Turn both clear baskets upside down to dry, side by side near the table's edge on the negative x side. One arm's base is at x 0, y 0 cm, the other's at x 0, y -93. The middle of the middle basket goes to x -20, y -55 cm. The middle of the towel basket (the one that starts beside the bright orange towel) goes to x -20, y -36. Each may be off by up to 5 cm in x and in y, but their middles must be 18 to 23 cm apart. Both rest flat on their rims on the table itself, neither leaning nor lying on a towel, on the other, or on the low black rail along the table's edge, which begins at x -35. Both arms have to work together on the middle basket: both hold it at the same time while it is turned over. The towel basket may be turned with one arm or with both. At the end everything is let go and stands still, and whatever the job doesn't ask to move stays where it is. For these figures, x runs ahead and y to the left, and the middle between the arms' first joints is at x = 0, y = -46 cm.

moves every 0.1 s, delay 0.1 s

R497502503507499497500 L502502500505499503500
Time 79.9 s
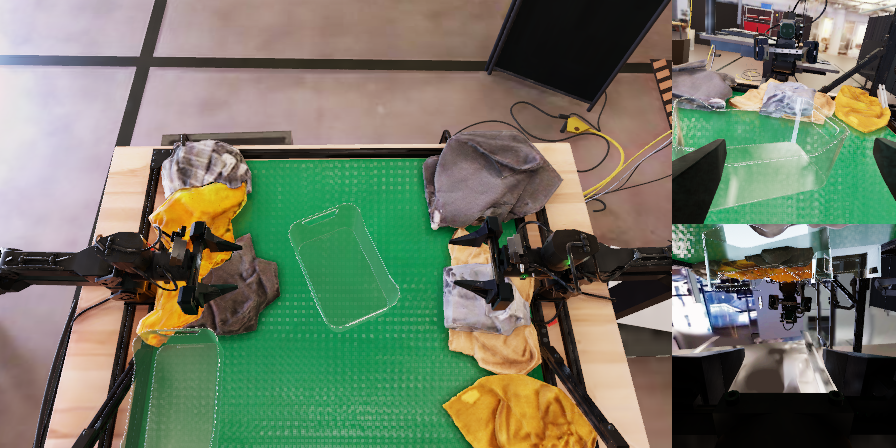C565 R551708329400504501498491400080 L450710326600505501502486401080

R494504506514497493500 L505504499510499507500
R493504507518496492500 L506505499513499508500
R493504506518495492500 L506504499513499508500
R493506507518495492494 L506505499513499508494
R493505507518495492494 L507504499513499509494
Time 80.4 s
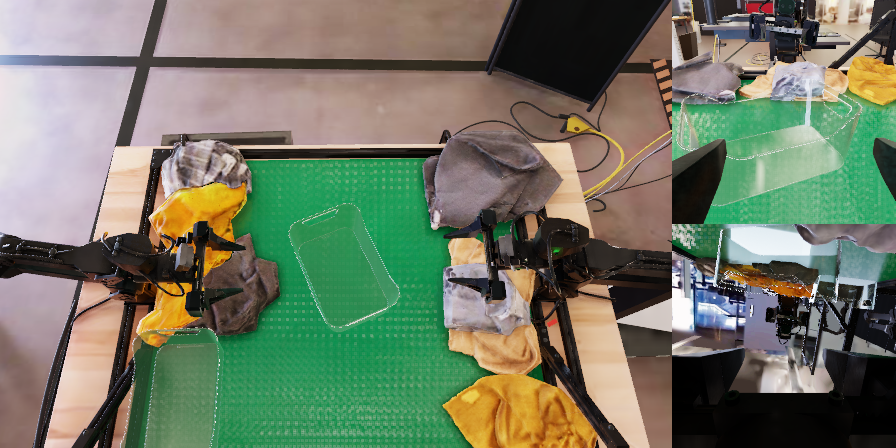C565 R548710331401514498504515401079 L452712326599516504504503400079

R493505506518494492494 L507505499514500509495
R493505507517493492500 L506504499513501509500
R493505508517493492500 L506505499513501509500
R493504507517492493500 L506505500513501509500
R492505507517492493500 L506505499514502509500
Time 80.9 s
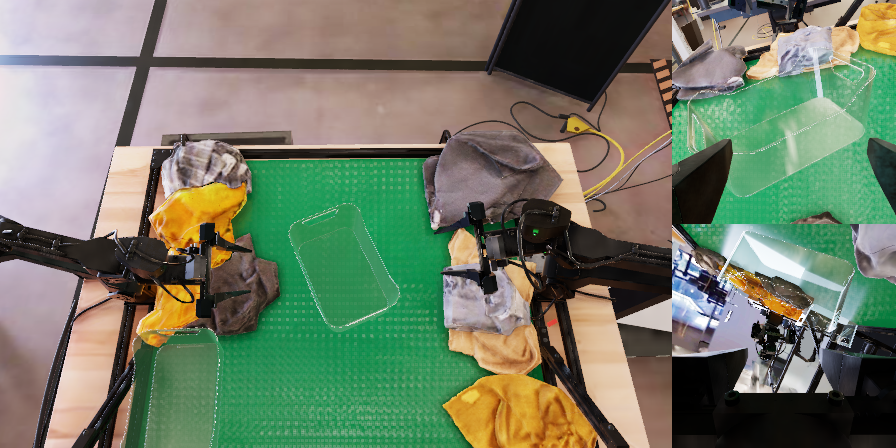C565 R545712335404528493519543412073 L455714325595530509501526403073

R492505507517492493500 L506505499514502509500
R493505507517491493494 L507506499513502510494
R493506507516491493494 L507506500513502510494
R493506507516490493494 L506505499513503510494
R493505507516489493500 L506505499513504510500
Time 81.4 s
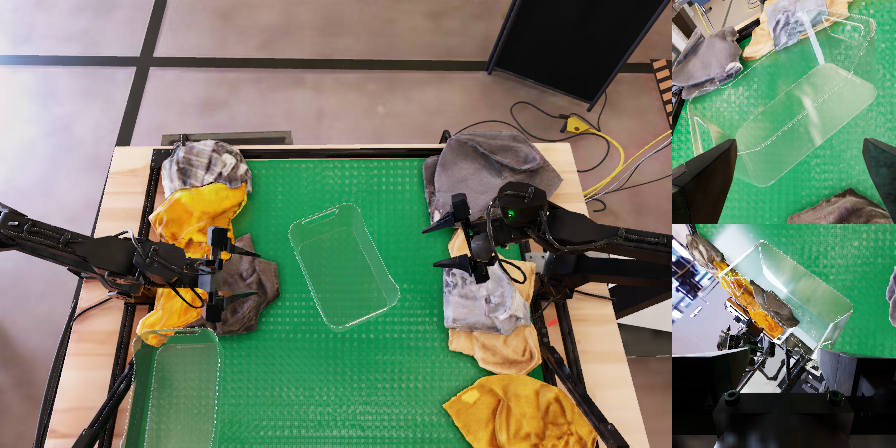C565 R541715338410542489537562431067 L458717325589544513490547412067

R493505508515489494500 L506505499513504510500
R493505508515488494500 L506506499513504510500
R493505508515488494500 L506506500513504511500
R493505507515488494500 L506505499513505511500
R493506507515487494494 L506505499513506511494
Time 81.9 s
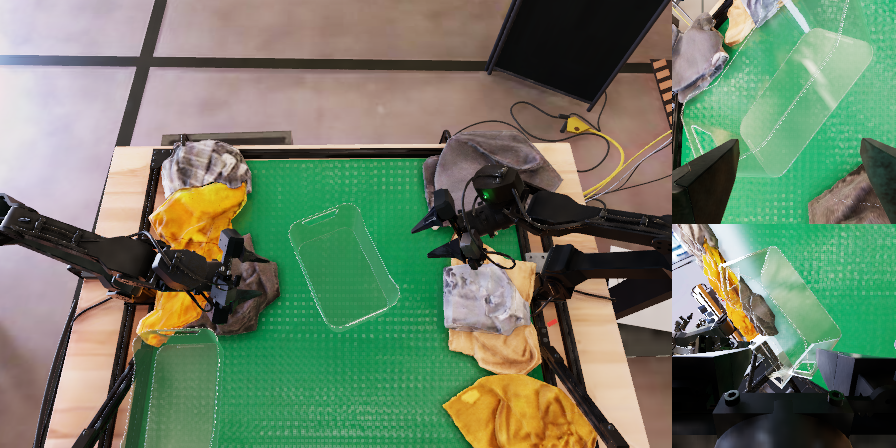C565 R538718341418555484556572459066 L461719325581556518474562426065

R493505507513487495494 L506505499512506511494
R496503505508492497500 L504503500507503507500
R496503504507493497500 L503503500507503506500
R495503505508491497500 L504504500508504507500
R496503506509491497500 L504503499508504507500
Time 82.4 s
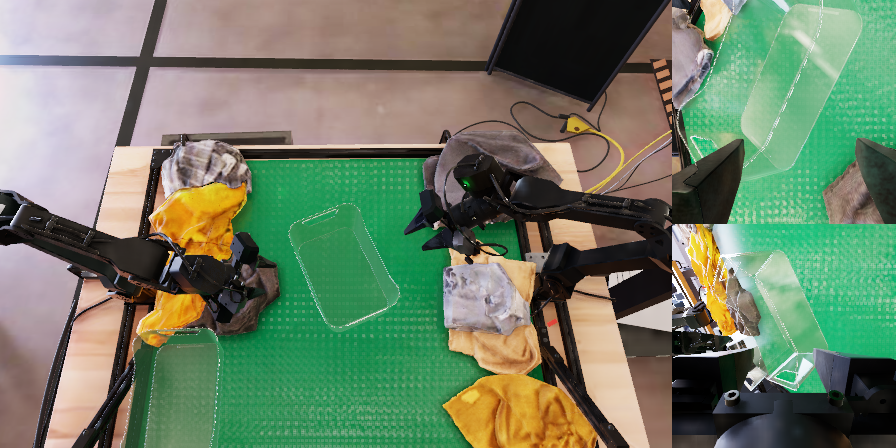C565 R535720344425563481566573482060 L463721325574564521459567439060

R496503505508492497495 L503503499507504507500
R496503504506492497495 L503503499506504507500
R496503504506492497500 L503503500506504506500
R497503504506493498500 L503502500505504505500
R497503503505494498500 L502503500505504505494
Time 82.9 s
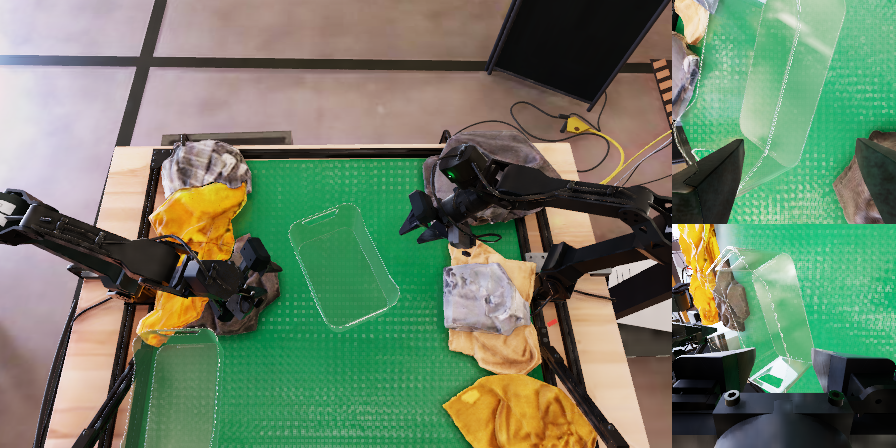C565 R533721346430568478570572502056 L465722324568570523447568450060

R497503503505494498500 L502502499505503505494
R498503504505493498500 L502503499505503505500
R498503504505493498500 L503503500505503505500
R497502503504494498500 L503503500504504505500
R497502502504494498500 L502502499504504505500
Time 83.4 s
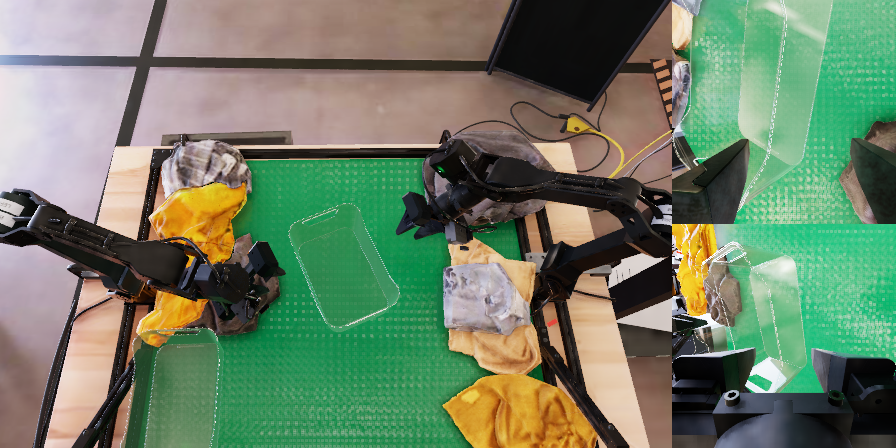C565 R532722347435572476571569516056 L466723324563573525439567459054

R497503503504494498500 L502502499504504505500
R497503504504493498500 L503502499505503506500
R497502504504493498500 L503503500505503506500
R498502503504493498500 L502502500504504505500
R499502502503496499500 L501502500502503503500
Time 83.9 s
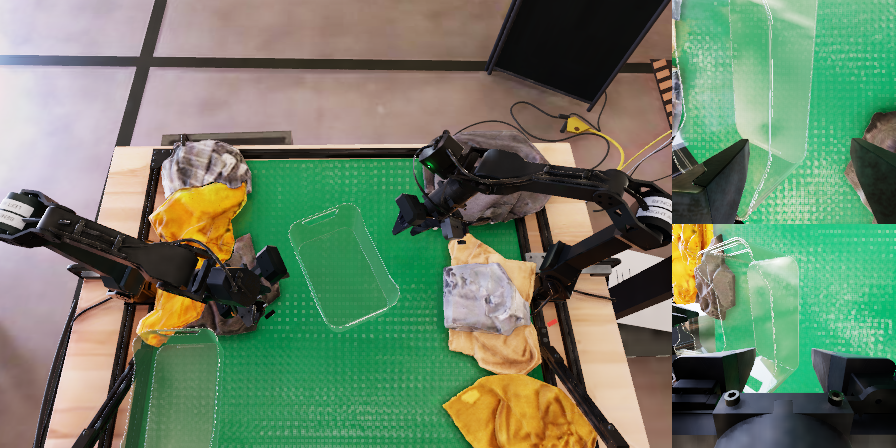C565 R530723349440576474570566528056 L467724324558577527430564467054

hold
hold
hold
hold
R498504499 L504504501
R496508497 L508508503
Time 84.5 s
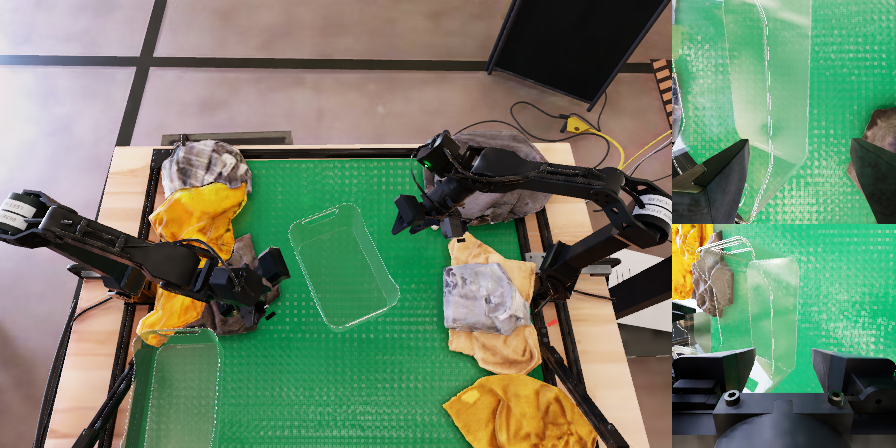C565 R530723349441576474570565531056 L468725324557578527428563470054

R494511497 L510510504
R494511497 L509511504
R495511498 L509511504
R495511498 L510511504
R496508498 L507507503
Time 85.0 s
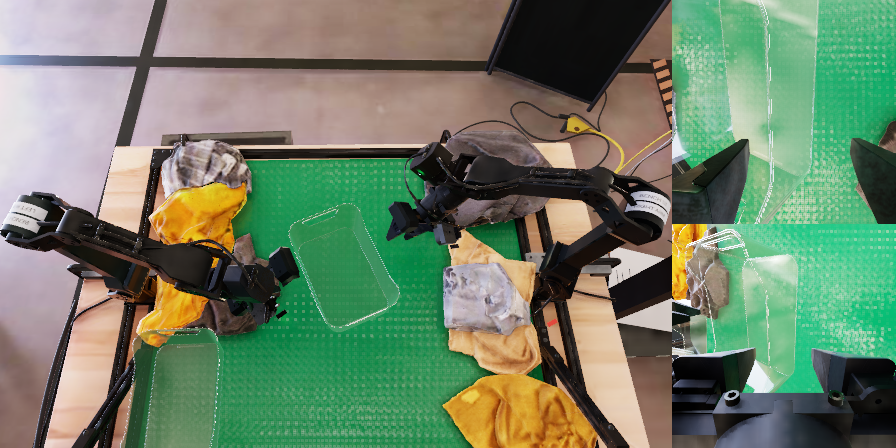C565 R528729348441576474570564531056 L472729326557578527429563469054

R495508497499500500493 L506508503501499500495
R493509497500500500493 L508510504501499500495
R493512497500500500495 L509512504
R492511497 L509511504
R493510497 L508510503
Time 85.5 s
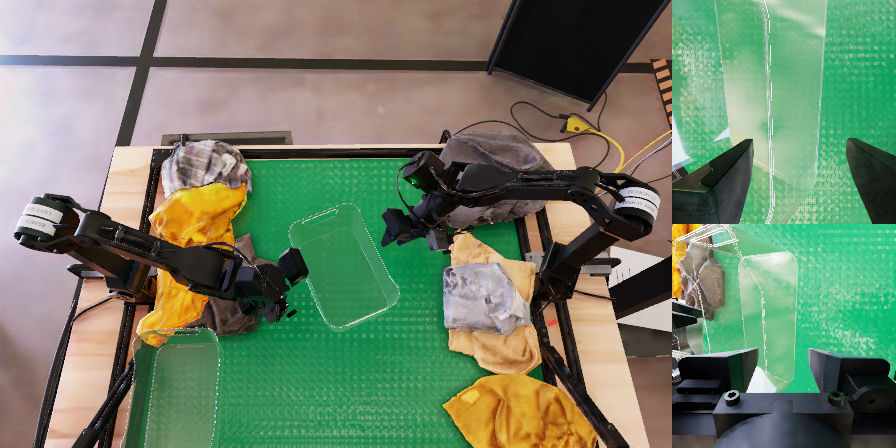C565 R525733346441576474570565531049 L476734328557578528429563469050

R493509497 L507510503
R495509497 L507508503
R495508497500500500495 L506508503500500500495
R495507498500500500495 L506507503500500500495
R495507498 L505506502
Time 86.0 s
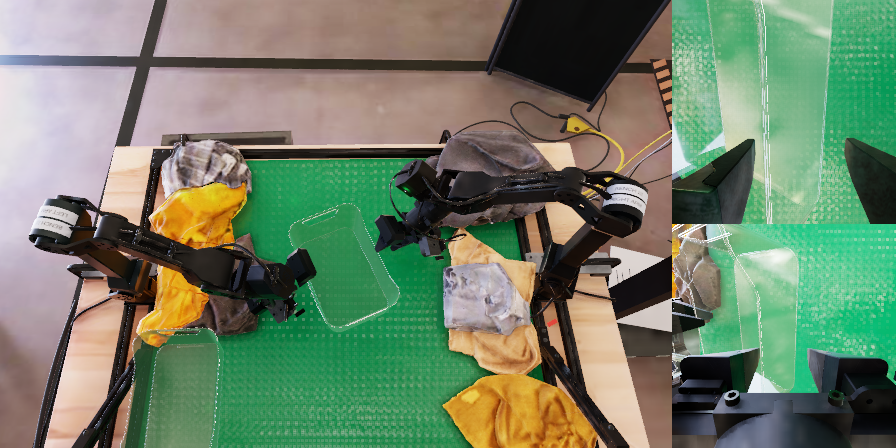C565 R521738345441576474570565531045 L480739329557578528429563469045

R495506498 L504505502
R496507499 L504504502
R497507498 L504505502
R500500500500500500500 L500500500
R500500500500500500500 L500500500
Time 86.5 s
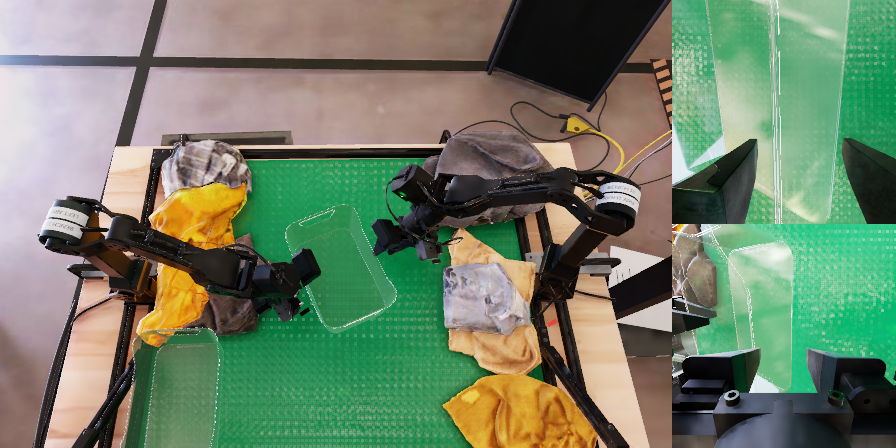C565 R520739344441576474570565531045 L481741330556578528429563469045

hold
R500502500
hold
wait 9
R501495500 L500500499
R502489501 L500500499
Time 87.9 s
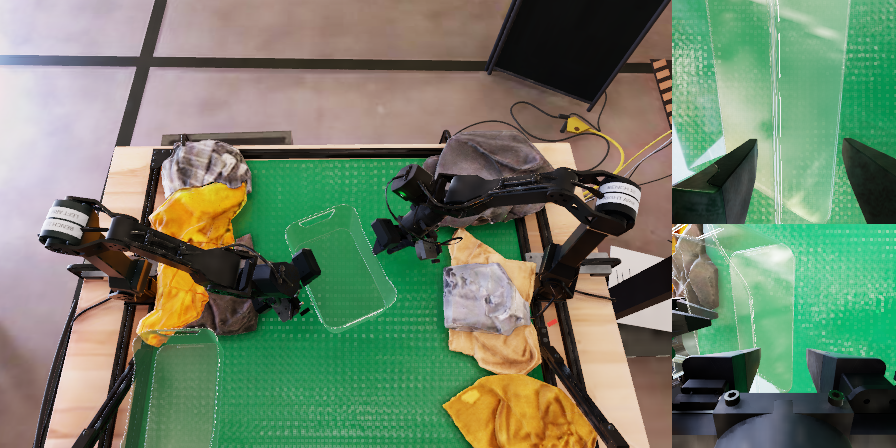C565 R520739344441576473570565531045 L481741330556578528429563469045

R502486502 L500501498
R500489497 L500501498
R497491493 L500501498
R497494492 L500501498
R496499495 L500501498
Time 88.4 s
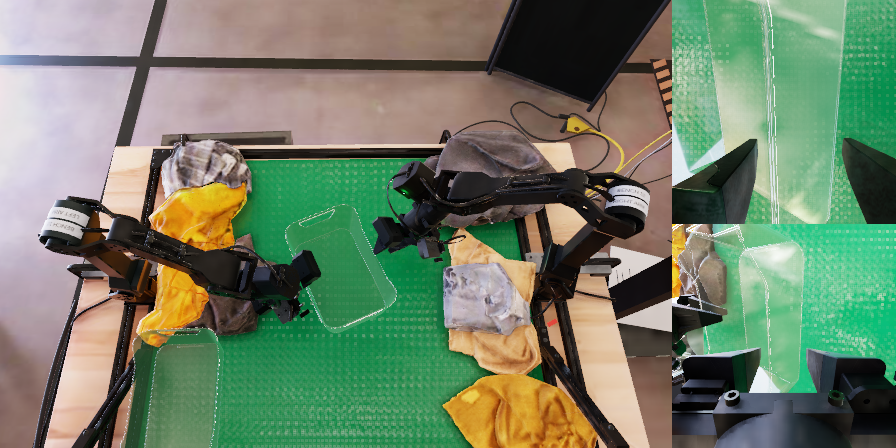C565 R520734342441576473570565531045 L481741329556578528428563469045

R495504497
R494505498 L500500498
R494506498
R494505499 L500501499
R495504499 L501501499
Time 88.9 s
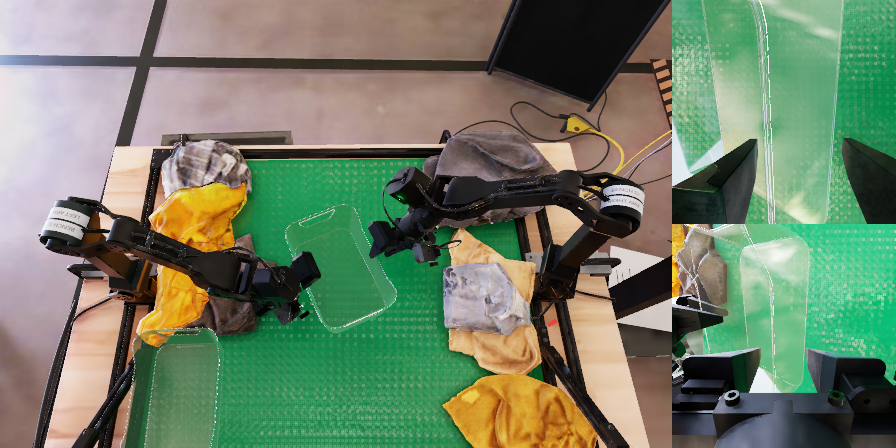C565 R518736341441576473570565531045 L481742329556578528428563469045

R496503499
R497503499
R497503499
R497504499 L500500499
R496504499
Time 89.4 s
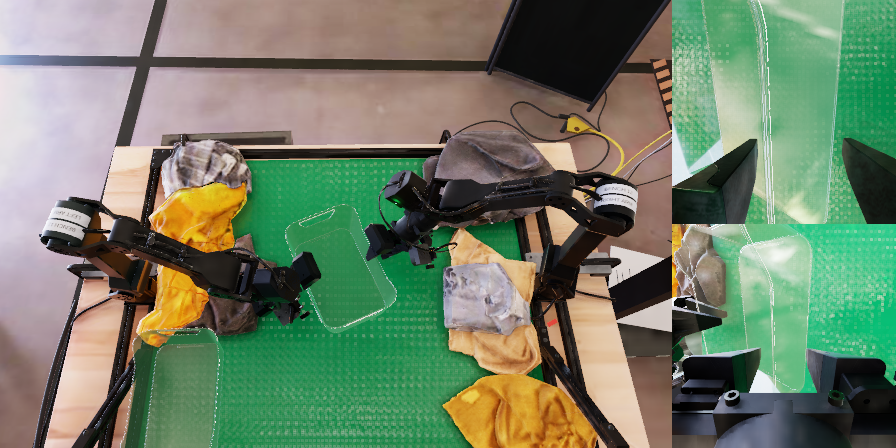C565 R516738340441576473570565531045 L481742329556578528428563469045

R497504499 L501500499
R497504500
R496504499 L500500499
R497504499
R496503500
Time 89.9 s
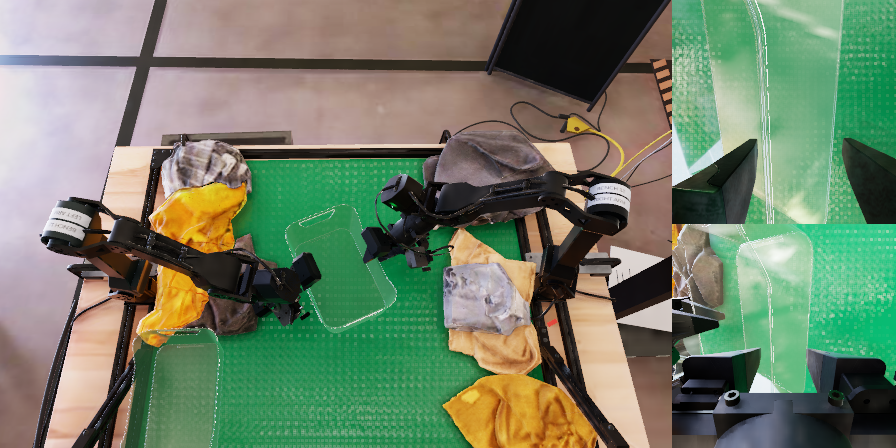C565 R515740339441576473570564531045 L482742328556578528429563469045

R496503499
R498502500
R499500500501501501492 L500500500500501500492
R500500500501501500492 L500500499500501500492
R499500501500500500484 L500501499500501500484
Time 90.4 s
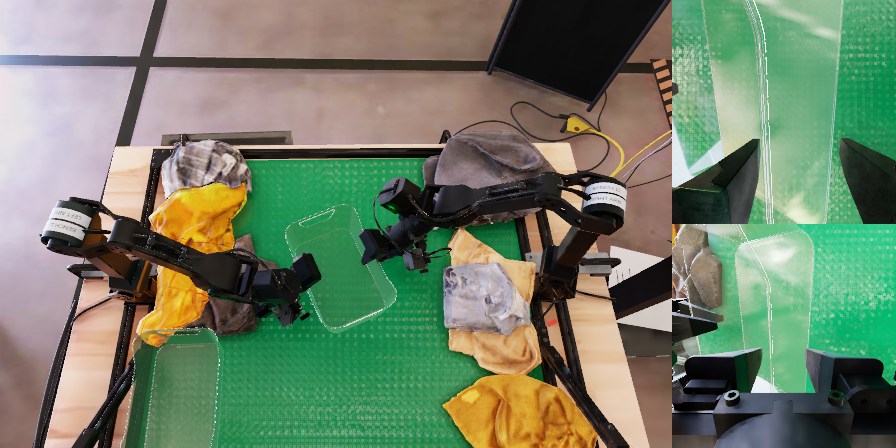C565 R514741339441576474570564531038 L482742328557578527428563469038

R499499501500500500484 L500500500500500500484
R500499501500500500484 L500500501500500500484
R500500500500500500484 L499501500500500500484
R500501500500500500486 L499501499500500501486
R501502501500500499487 L498501499500500501492
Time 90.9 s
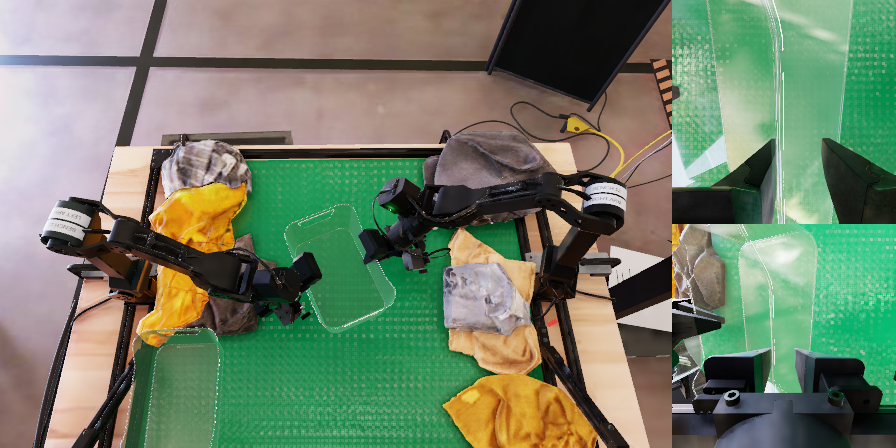C565 R513740339440576474569565531020 L482741328558577528429564469022

R501502501500500499492 L499501499500501500492
R501501501500501500492 L499502500500501500492
R502501501500501500492 L498502500
R502502500 L498502500
R501502500 L499502499
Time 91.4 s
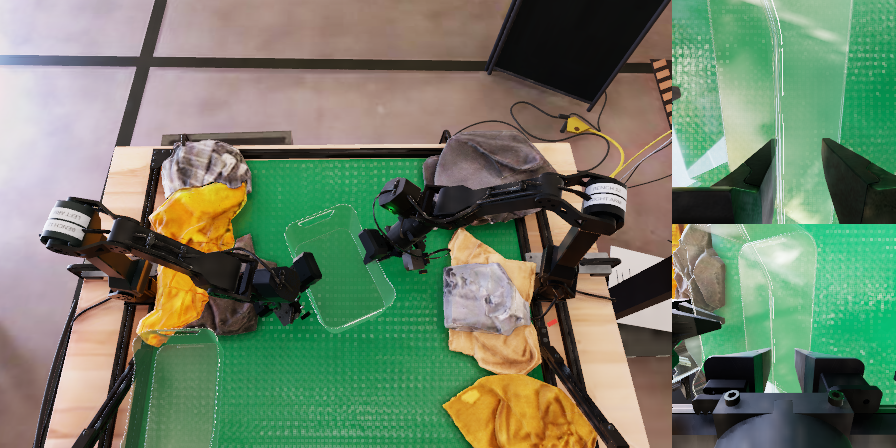C565 R513740339440576474569565531020 L482741328558577527429564470022

R501501501 L498502500
R501501501
R502502501 L498502499
R501501501 L499501500
L498502500
L499502499
R501501501
R501484499496502499490 L499483501497502498490
R501467496492503498490 L499465503493504496490
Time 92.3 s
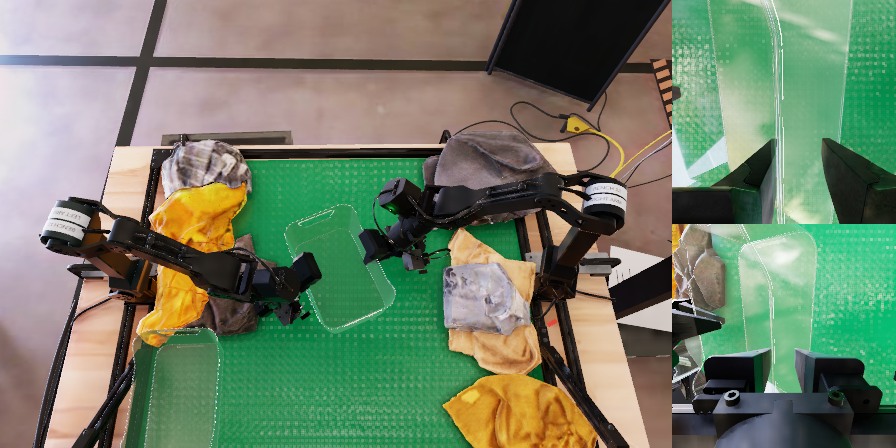C565 R513740339440576474569565531020 L482740328558577527429564470022

R501454493487505496490 L500453502487506493490
R502452490483506494490 L499451500484507493490
R501455489481507494490 L499454499482508493490
R501458488481506495490 L499457498482508493490
R500476493488504497490 L499475500489504495490
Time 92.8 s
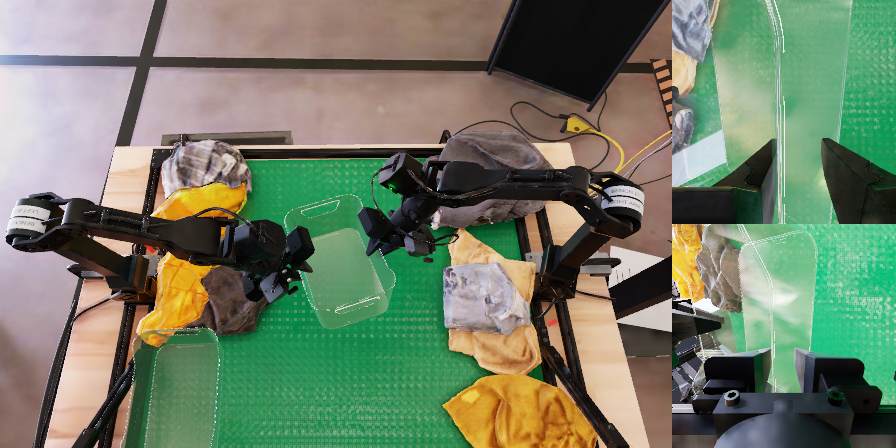C565 R514717334444572459578562503020 L482719328567574497431560460021

R500491498496501500490 L501489501497501497490
L501497501
L501497501
L501497501
L501497501
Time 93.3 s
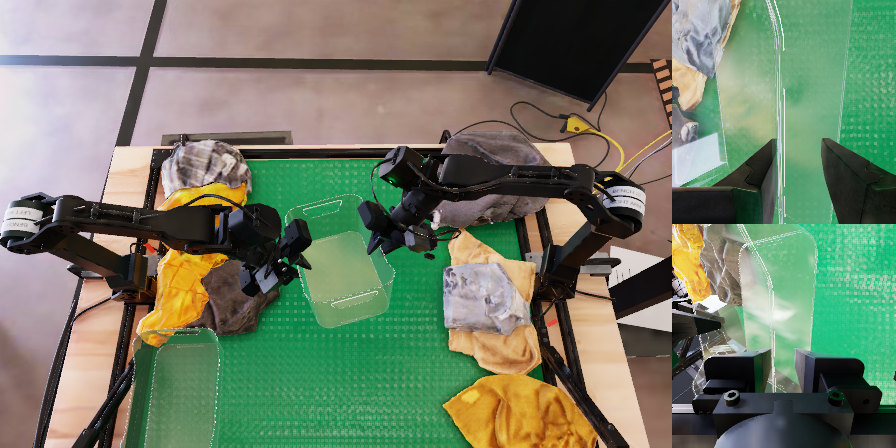C565 R514715334444571458579562500020 L482717327568573494432560459022

L501497501
L501497501
R500487495492502498490 L501486499493503497490
R502477490484505496490 L500475497485505496490
R502472487480506496490 L500471496481506495490
R503476486480506496490 L500475494481507495490
R503479488481506496490 L501477495481506495490
R503479488481506497490 L501478494481505495490
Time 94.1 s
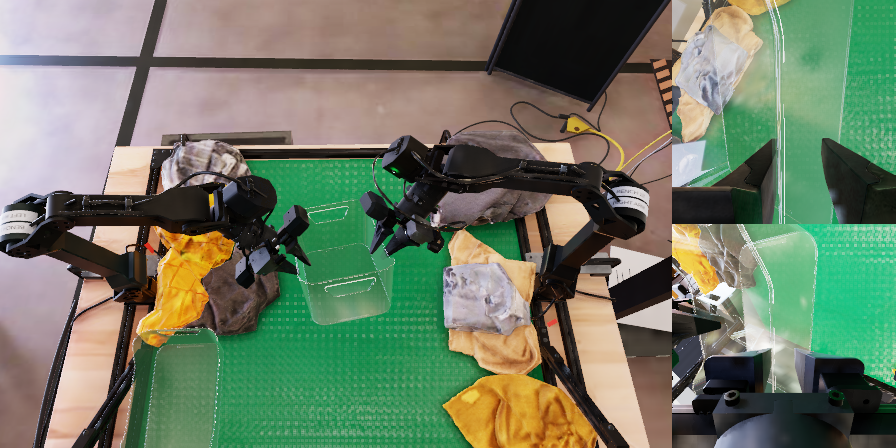C565 R515703328444560443581552475020 L482705325571561467432551448022

R503481488480506498490 L501480493481504496490
R503483487480506498490 L502481493480504497490
R503484487480506498490 L502483492480503498490
R503485488480505498490 L503484492480502497490
R502487488480505498504 L503487492480501498490
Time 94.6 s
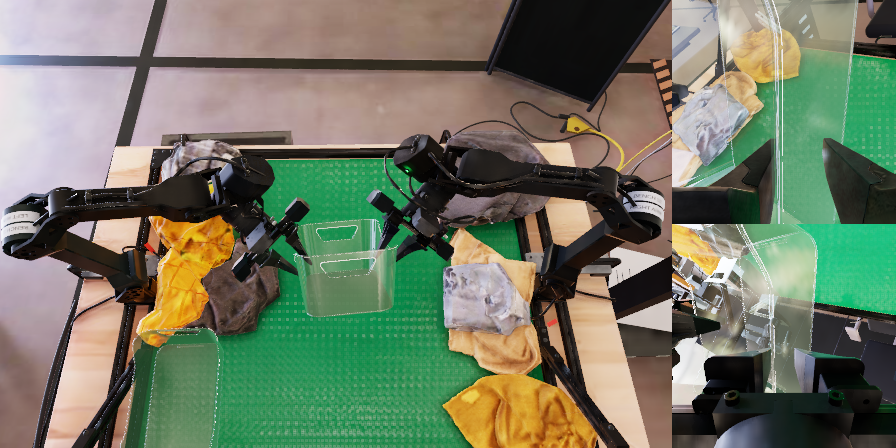C565 R516695322440542432580538453020 L483697320573543446431537437023

R502488488480506498500 L503487491480501498490
R503488488480506499500 L503488491480500498490
R503488488480506499500 L504488492480499498490
R502490488480507499504 L504489491480498499490
R503490488480507499500 L505490492480497499490
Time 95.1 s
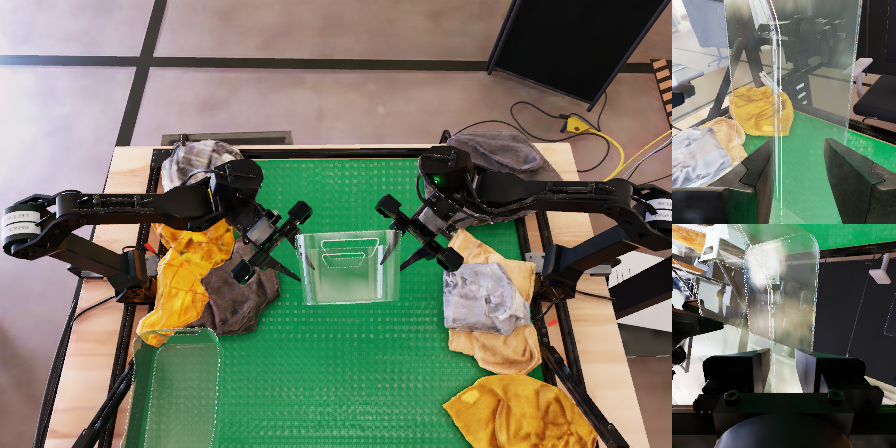C565 R518687316434518427575518437022 L485690315574518435432517428025

R503492488480507499500 L505492491481496500504
R503494489481507499500 L505494492481496500490
R501497493488505499500 L504498496488497501492
R501497493487505499504 L504499496487497501490
R502498491483505499500 L505497493483495501490
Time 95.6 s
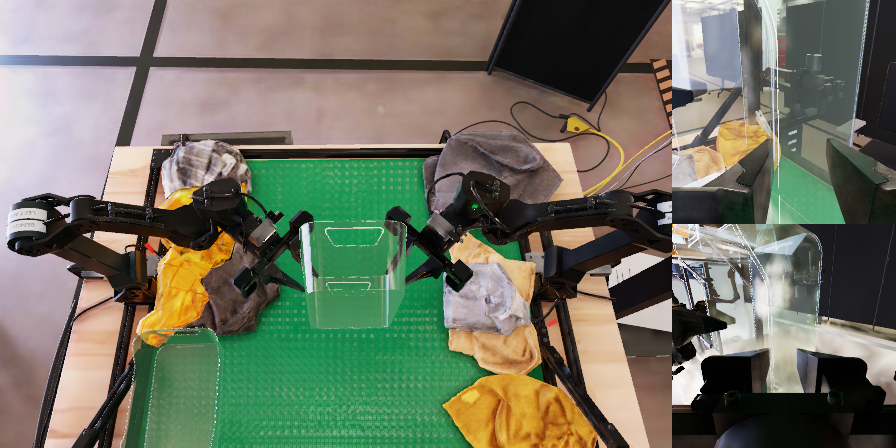C565 R519683310428499431569498428024 L487686310576499435435497424027

R502498489479506498500 L505499490479494501504
R502499489479506498500 L505500492479494502490
R503500488479507497505 L505501492480494503494
R502501490479507496500 L506502491480494503493
R501502495487504497500 L504503496488496502492
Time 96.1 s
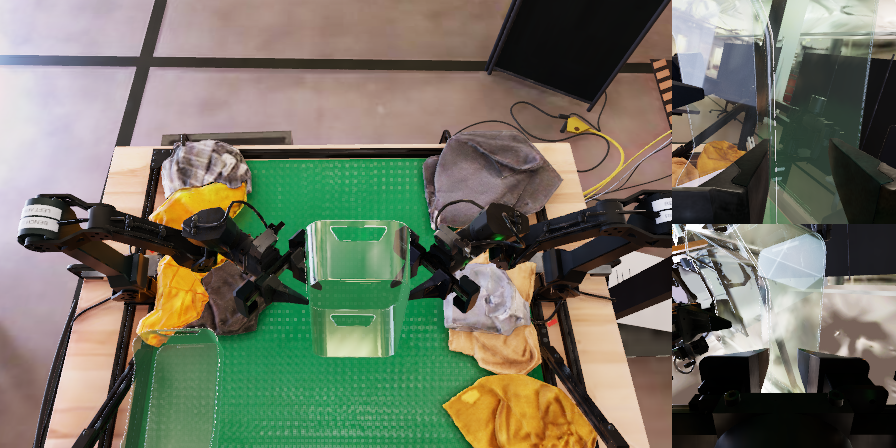C565 R521682304421481442561472426026 L488684303582481445442472423030

R501502495489504497500 L504503497489496503490
R501503493487505496500 L505504495486495504490
R501504493487505496500 L504505495487495504490
R501503495488505497505 L504504497488495504490
R500504495489504496500 L504504497489495504490
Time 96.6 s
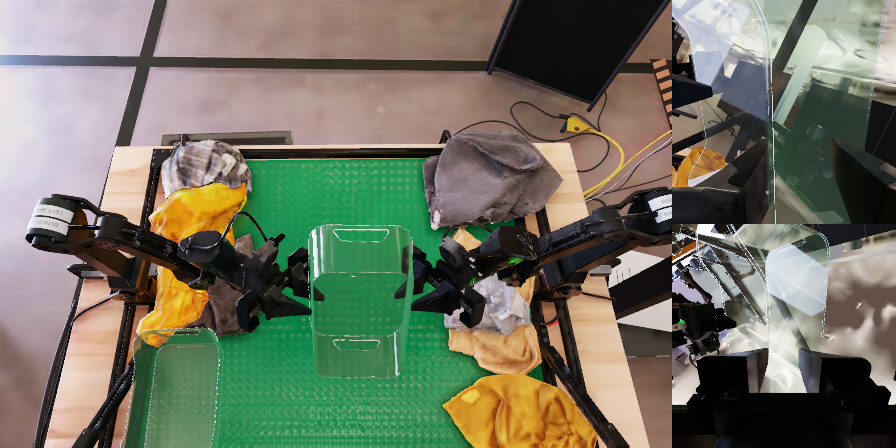C565 R522682300416473452555455430028 L489684299585473455448455428032

R500504494489504496500 L504505496489496504490
R500503495491503497490 L504506499491496504490
R500504496492503496504 L504506499492496504504
R501504496492503496500 L504505499493496504490
R501503496493503497500 L504506499493496504493
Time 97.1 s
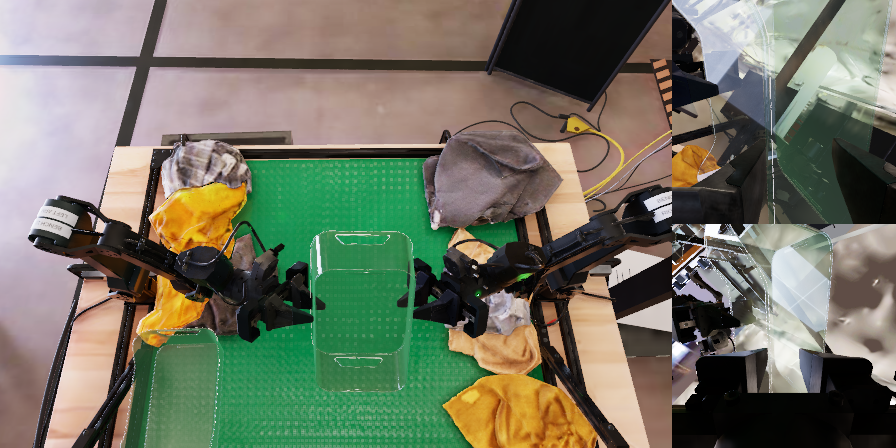C565 R523682297413470461549442435030 L490684296588470464453442433034

R500504497494503497500 L504505499493496503492
R500503497494503497490 L504505499494497503492
R500503497494503497490 L504504500494497503490
R500504497494503496505 L504504500494497504490
R500504497494502496500 L503505499495497504490
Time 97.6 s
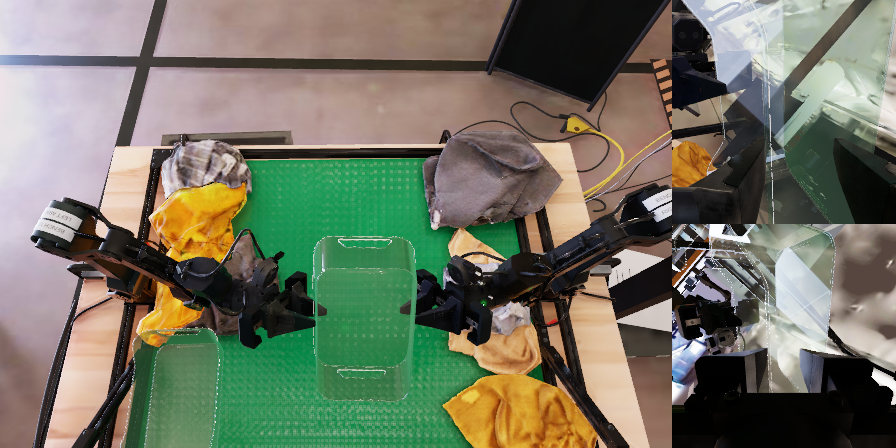C565 R524682295410469468544434440031 L491684294591469471458434438035

R500504497494502496500 L503505499495496504490
R501503497494503497500 L503505499495496504490
R501503497494503497500 L504505499494497505490
R501502496494502497500 L504505500494497504490
R500502497495502497490 L503505500495497504490
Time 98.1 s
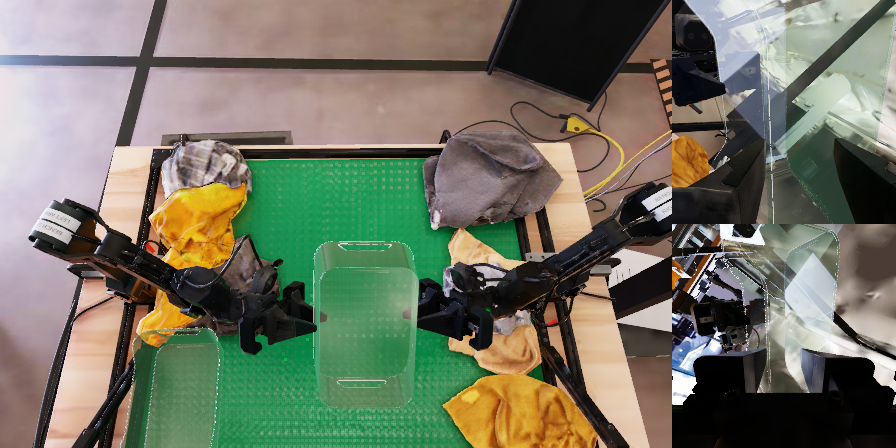C565 R525684294408471475538426444032 L491684292593470476462427444036

R499502498498501498490 L503506501498497503490
L503505503
L503505503
L503505503
R499501500500501499504 L503505503
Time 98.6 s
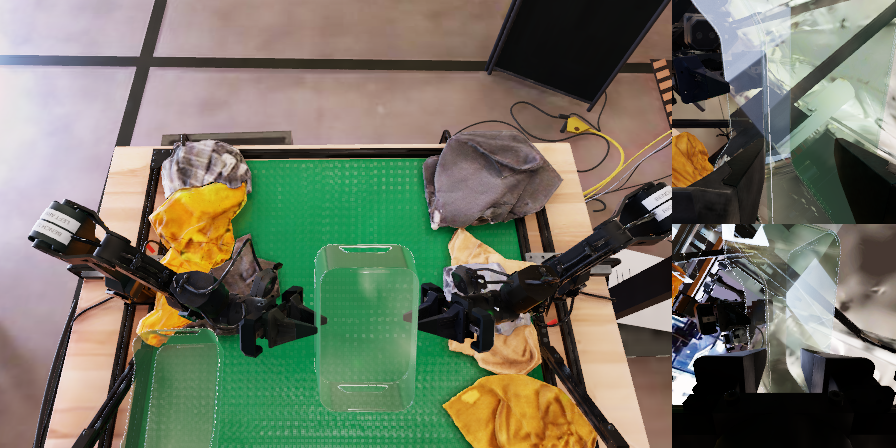C565 R525684293407472476536424447032 L491684291593471479464424446036

L503504504
R499501500500500499490 L503505504
L503505503
R499502500500500500504 L502505504
R499502500 L502505504
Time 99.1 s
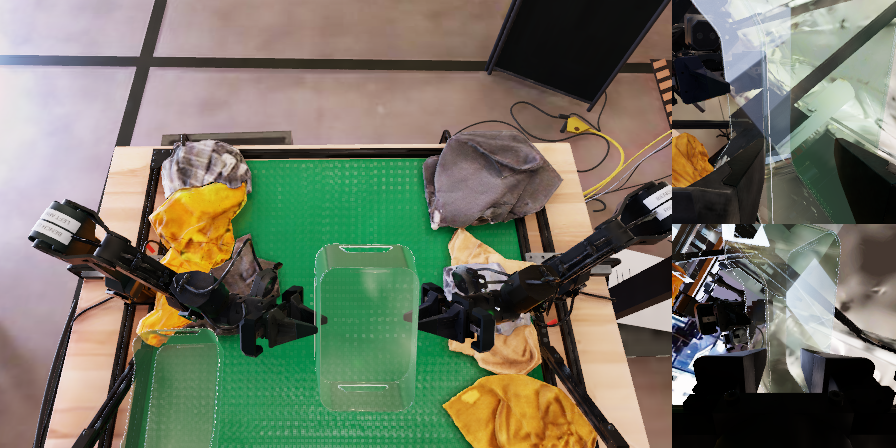C565 R525684293407472477536424446032 L491684291593471479464424445036

R498502500500501499490 L503505503
L503505503
R499501500500500499504 L503504503
L503504504
R499501501500500500490 L502504504
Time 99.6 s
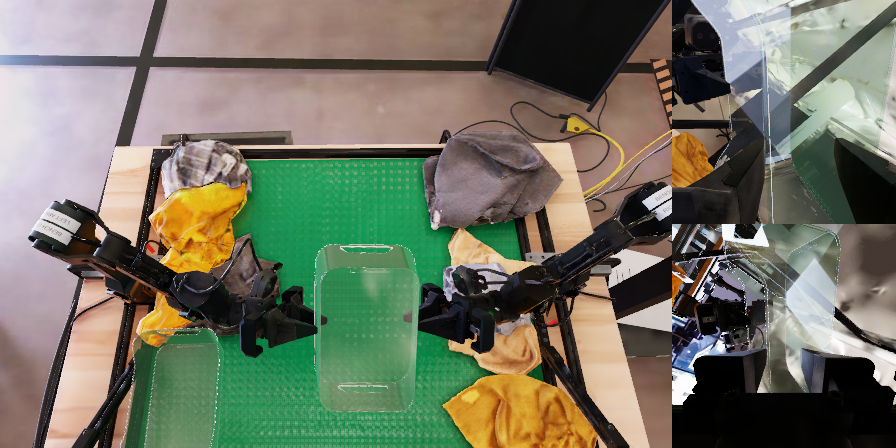C565 R525684293407472477536424446032 L491684291593471479464424446036

R499502500 L502505504
R498502500500501499504 L503506503
R498501500 L503505503
R499501500500500499490 L503504503
L503504504
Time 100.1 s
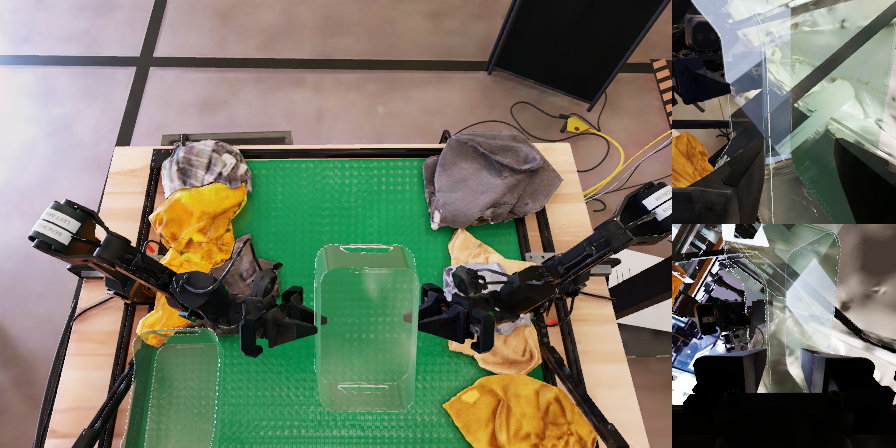C565 R525684293407472477536424446032 L491684291593471479464424446036

R499502500500500499504 L503505504
R498502501 L502505504
R499501501500501500490 L502505504
R500504496494503496504 L504508499495496506504
R502507490488505492500 L506510494489494509500
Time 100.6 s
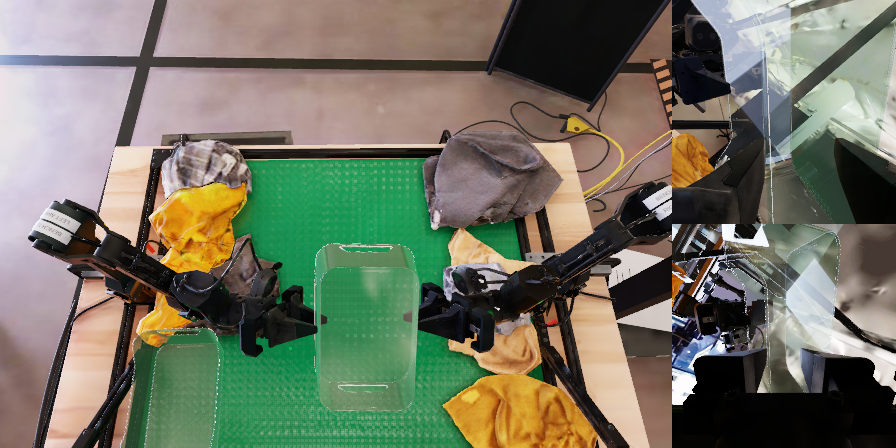C565 R525684293407473477536423447032 L491684291594472480465424446036

R502506493491505493500 L505509496491495508500
R502507494491505493509 L505510497491495508508
R502510493489506490500 L506512496490494510500
R501508495491505492500 L505510497491495508500
R502509496491504492514 L504509496491496508514
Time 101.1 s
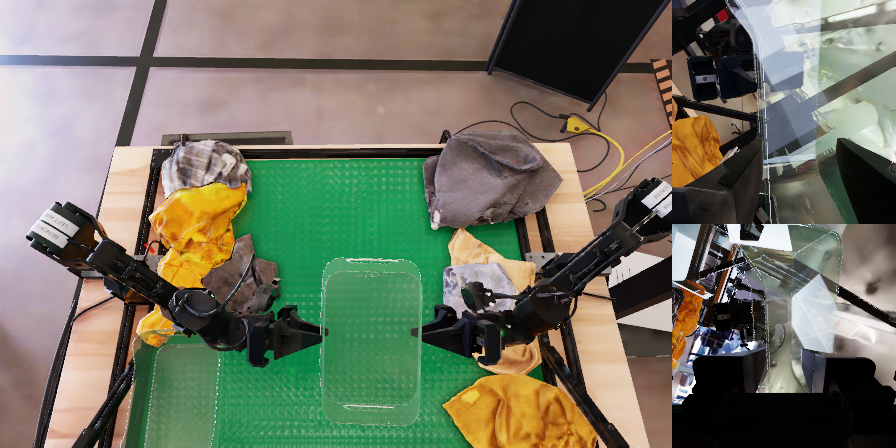C565 R528686288403481488522411460033 L493688288598483491481411458038

R503510495490505490500 L504510494490496510500
R503509495491505491496 L504509495492496509496
R503510495492504491491 L504509496493497509490
R504511495492504490494 L504510495492497510494
R503510495492504490500 L503511496492497510500
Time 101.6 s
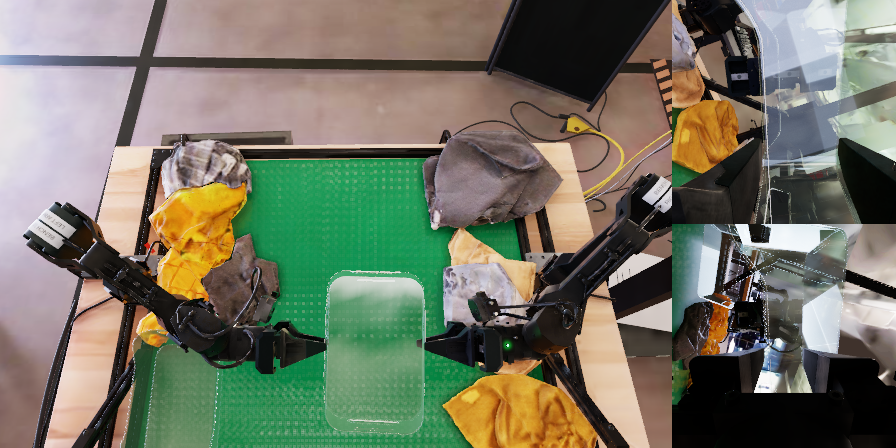C565 R531691284400497496504403474037 L494694284600499500499404471041

R504511496493504489500 L504510496493497510500
R505511495493503488500 L505511495493497512500
R504510496494503489500 L505510496494497511500
R505510496494503489500 L505510497494498511500
R506510496494503488500 L506511497494498512500
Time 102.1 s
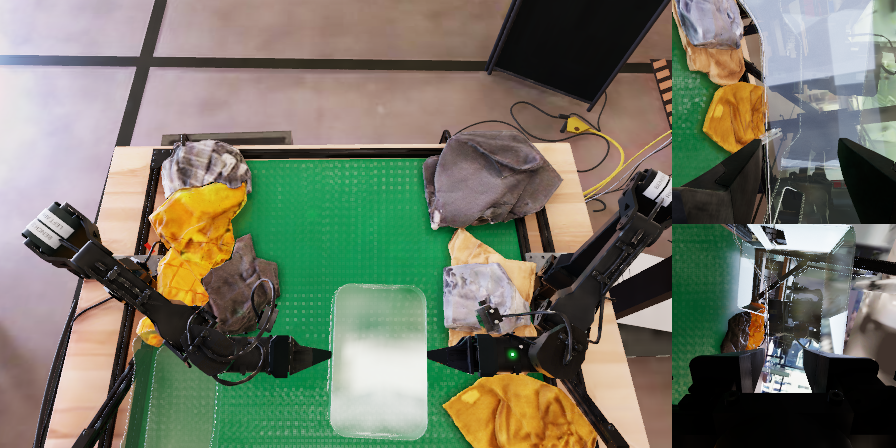C565 R533697282401515500485403483037 L494698282599516503516403482040

R506510497495503489500 L506510498495498511500
R506509497495503489500 L508510497495499512500
R508511496495502487500 L509510497495499513500
R506509497495502488500 L508508497495499511500
R505509497495502488492 L509508498496499512490
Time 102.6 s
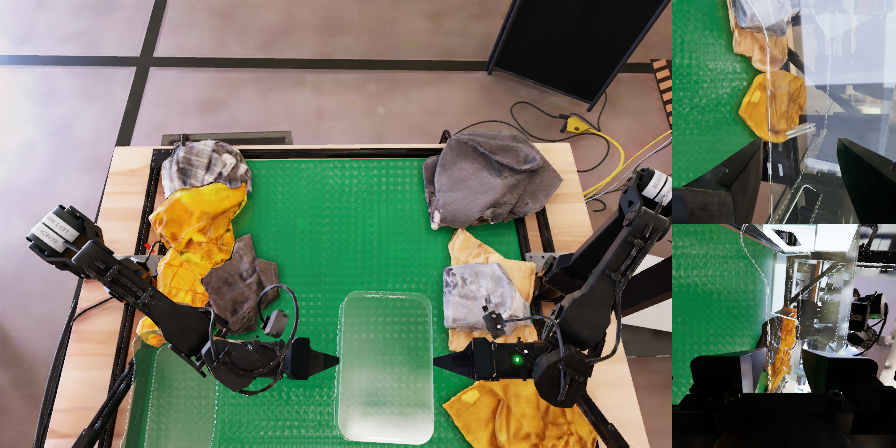C565 R538702280407536501464407492036 L496703280593537503537407491039

R506510497495502487492 L511509498496499513490
R505509497496502489500 L510508499496499512495
R505510498497502489494 L510509499496500511494
R505510498497501489495 L510511498497500512495
R505511498497502488500 L510512498497500512500
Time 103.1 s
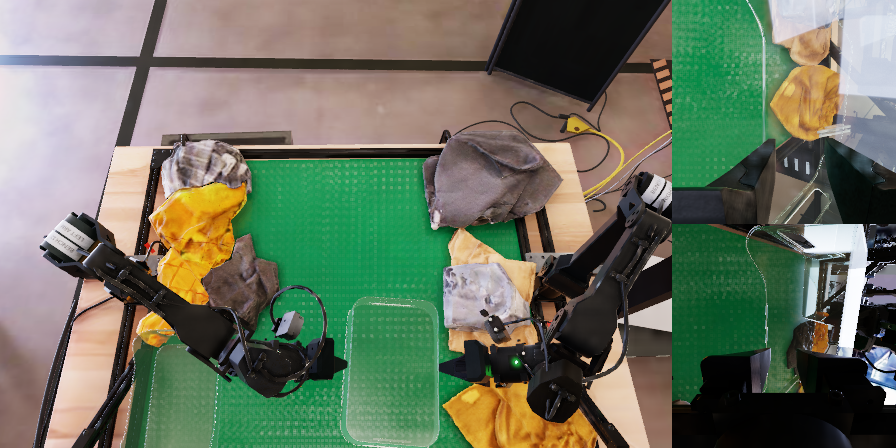C565 R542708278417556499444417498023 L500708279583555501556417496024

R503512498498502489495 L509513498498500511494
R502513499499501490495 L508514499499500510495
R502514499499501491500 L508514500500500510500
R502513498499501492500 L508513500500500509500
R501512499500501493500 L507514500500500508500
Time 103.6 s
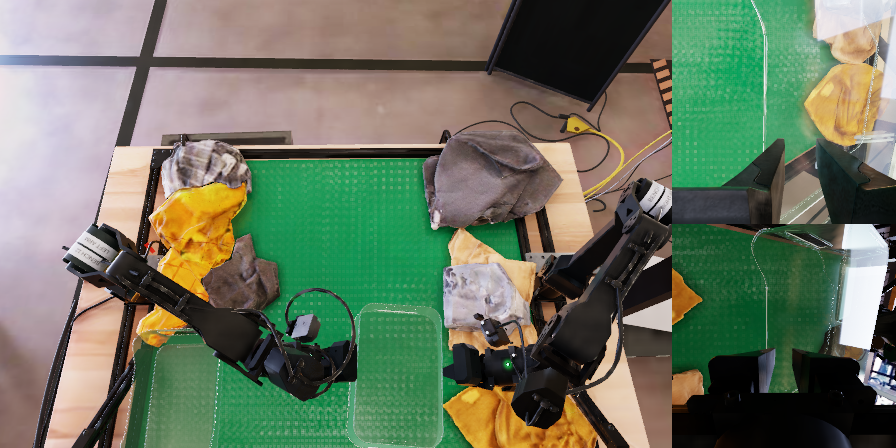C565 R545715277430571499429430501015 L503714278571570500570429498016

R500513500500501493500 L506515500500500508500
R500514500500501493500 L505514500500500508500
R501514500499501493500 L506513501499500507500
R500513500499501494500 L506514500500500507500
R499507500500501496500 L504509500500500504500
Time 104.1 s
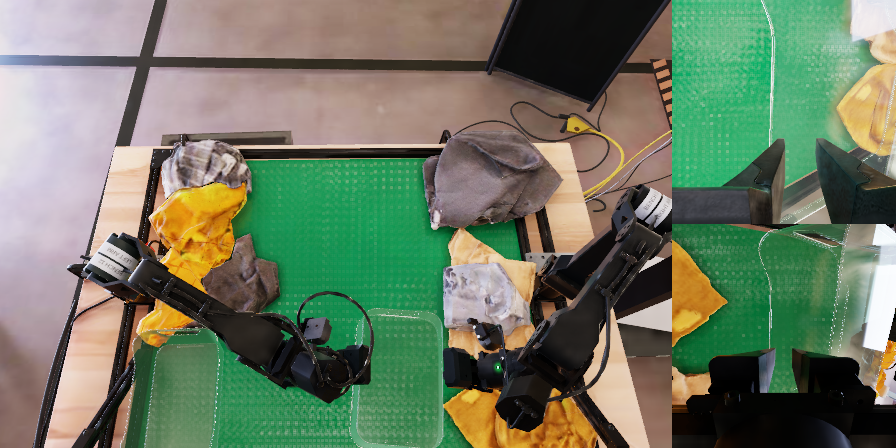C565 R548723276442581498419442502015 L504723277559581499581441498015

R498508501 L503509500500500502500
R498511500500501499500 L503512501500500502500
R499515500500500498500 L502515500500500503500
R498514501 L502515500
R498513501500501499500 L502515500500500502500
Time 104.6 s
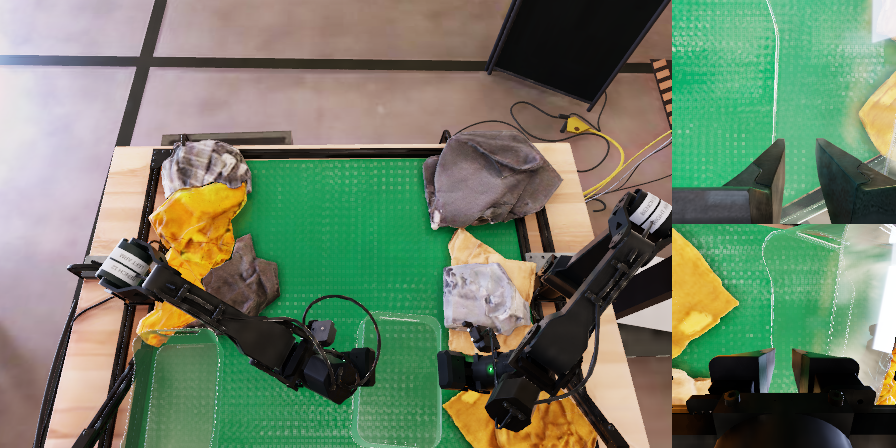C565 R548729276445583498417445502015 L505728278555583500583445497015

R499514500500501498500 L502515500500500503500
R499513500500501498500 L502514500
R499511501 L502511500500500501500
R499510501501500499500 L500512500
R500511500 L499513500500500502500
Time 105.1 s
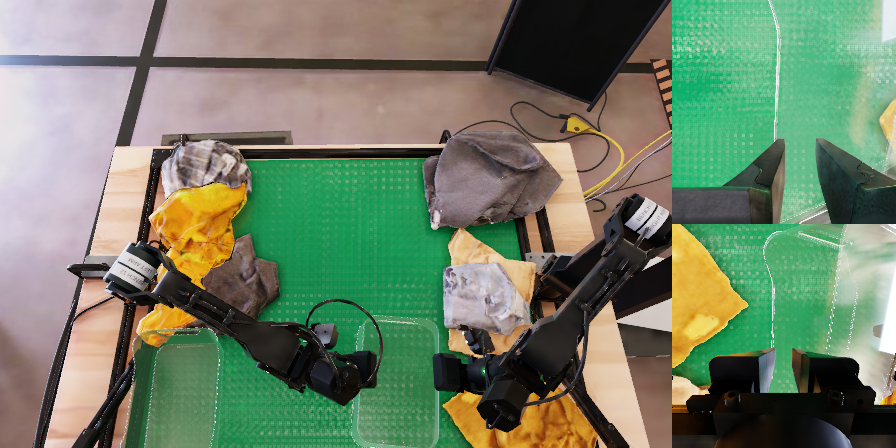C565 R548735276448585499415448502015 L505735277553585500585447497015

R502512500501500499500 L496514499
R504512500 L494514498500501502500
R504508500501499499500 L495511499
R504504500 L495506500
R505502500 L494504499
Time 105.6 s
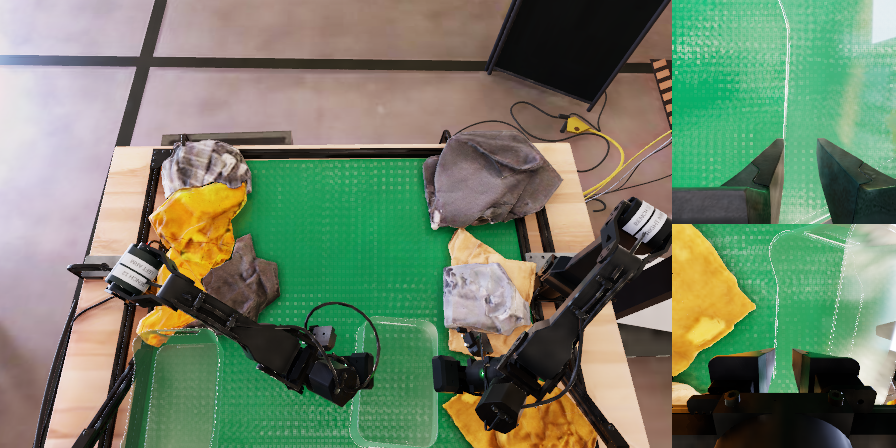C565 R549739276448586499414448501015 L503739277552586499585448497016

R505495501 L495497500
R503489501 L496490500
R502469501 L497470499
R502452500 L497453500
R505442501500501500520 L494443499500500501519
